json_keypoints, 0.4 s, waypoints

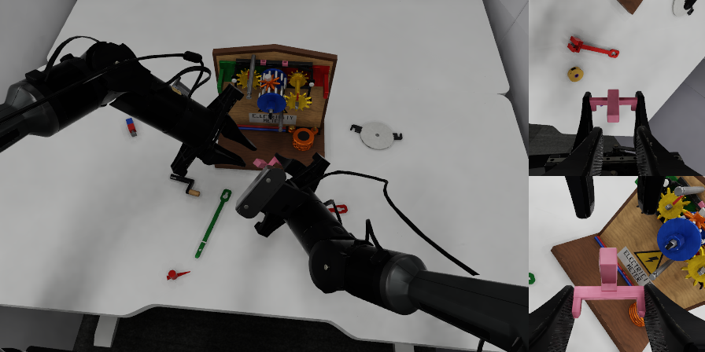R 326 -24 178, 78 44 -43, 62 -56 55, 44. L 327 22 231, 8 -68 -73, 61 -55 57, 21. Camera 16 -43 702, 50 5 -87, 10 -99 0
{"right": {"points": [232.0, -76.9, 229.6, 306.4, -5.5, 160.3, 346.1, -41.5, 195.4]}, "left": {"points": [317.1, 103.8, 318.2, 339.1, 11.0, 242.4, 314.0, 33.6, 218.8]}}

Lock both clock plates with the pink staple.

{"right": {"points": [231.7, -76.4, 235.5, 320.6, -16.2, 181.0, 332.8, -27.5, 192.2]}, "left": {"points": [316.8, 102.4, 316.9, 337.9, 9.2, 241.5, 313.1, 31.7, 217.9]}}
